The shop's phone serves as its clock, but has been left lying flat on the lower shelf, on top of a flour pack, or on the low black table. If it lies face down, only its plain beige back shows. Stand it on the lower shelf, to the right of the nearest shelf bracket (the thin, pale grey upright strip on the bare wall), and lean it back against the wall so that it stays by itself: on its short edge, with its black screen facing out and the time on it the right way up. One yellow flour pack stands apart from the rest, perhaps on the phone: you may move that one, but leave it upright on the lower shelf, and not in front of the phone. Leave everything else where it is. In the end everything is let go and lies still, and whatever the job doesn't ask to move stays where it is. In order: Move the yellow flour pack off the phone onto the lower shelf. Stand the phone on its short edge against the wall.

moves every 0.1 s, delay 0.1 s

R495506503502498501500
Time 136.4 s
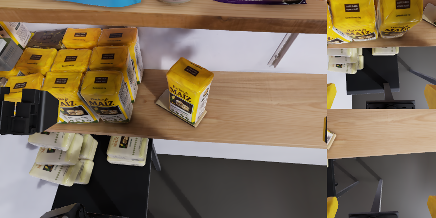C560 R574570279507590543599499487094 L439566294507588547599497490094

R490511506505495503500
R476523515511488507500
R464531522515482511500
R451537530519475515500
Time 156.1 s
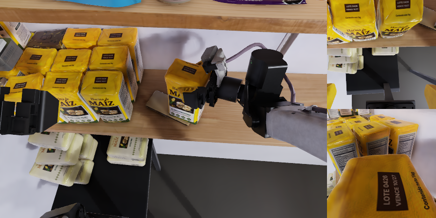C560 R510600333414520547549504587075 L439566294507588547599497490094

R499481497506498501490
R498485498506497501490
R498489498505497501490
R499494500503498500490
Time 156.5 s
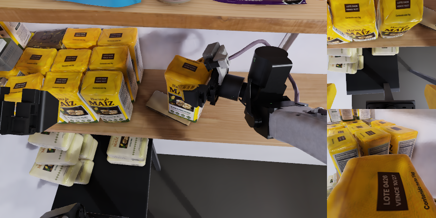C560 R510597333414518547548502588075 L439566294507588547599497490094

R499497500
R499497501
R500497502
R500497502
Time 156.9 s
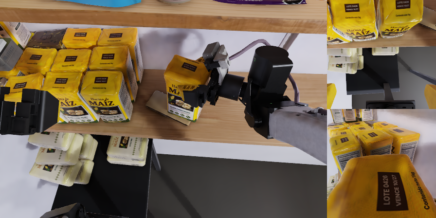C560 R510596332413517546547501588075 L439566294507588547599497490094

R500497502
R500498501
hold
hold
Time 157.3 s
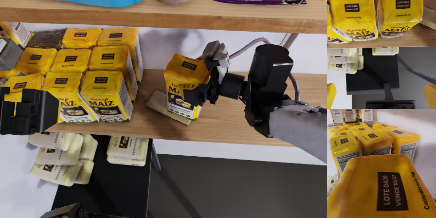C560 R510595333413517546547500588074 L439566294507588547599497490094

hold
R506498504500503500490
R511496508500506501490
R523495517500512501490
R536495526500519501490
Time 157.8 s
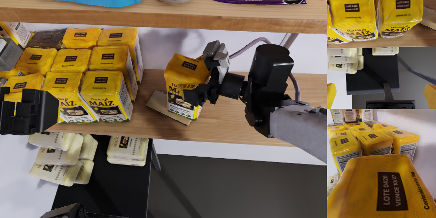C560 R510595333413517547547500588074 L439566294507588547599497490094

R548498535500527501490
R554501540499531501490
R558506539498533501490
R560511538496534502490
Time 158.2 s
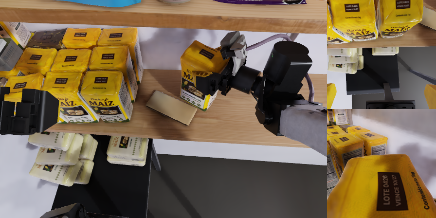C560 R523593342426515565565498576074 L439566294507588547599497490094

R562512536497535502490
R564515535497536502490
R558520531496533502490
R552525527496530502490
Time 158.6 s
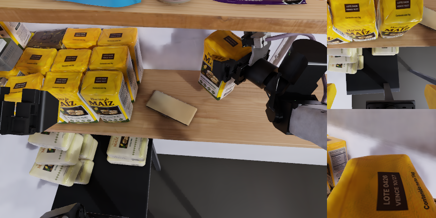C560 R539591351448513584585496553074 L439566294507588547599497490094

R539531520495522503490
R528533514496516503490
R520534509496511503490
R515537505495508502490
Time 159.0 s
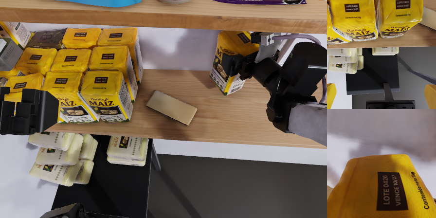C560 R547594356462512592592496538074 L439566294507588547599497490094

R513538502493507502490
R512537501493507502490
R512534500493507502490
R512532499494507502490
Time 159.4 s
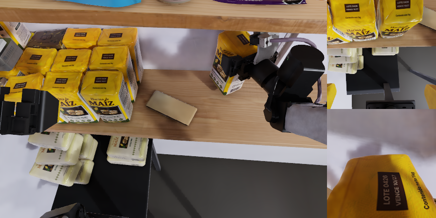C560 R547596357463511592593496538074 L439566294507588547599497490094

R512531499493507502490
R512531498493507502490
R512531498493507502490
R511532498493507502490
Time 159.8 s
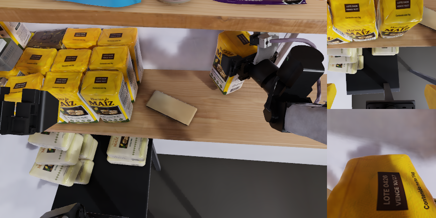C560 R547596357463510592593495537074 L439566294507588547599497490094

R510529499493506502490
R508519500495504502490
R505505500
hold
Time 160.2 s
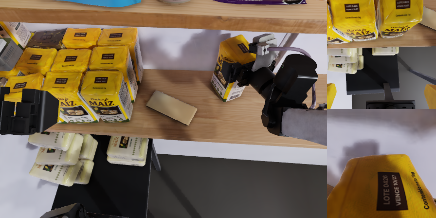C560 R550603357468516593595499533074 L439566294507588547599497490094

hold
hold
hold
R499501500500500500520
